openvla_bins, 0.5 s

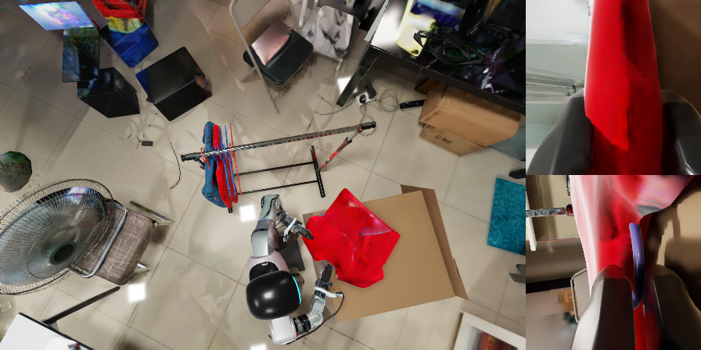R 298 417 1153, 41 -81 42, -12 41 90, 4. L 217 290 1184, 80 59 -11, 0 19 98, 22. Camera 1222, 0 -18 -98

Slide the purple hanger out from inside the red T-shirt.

128 128 129 128 128 128 0 128 128 128 128 128 128 0
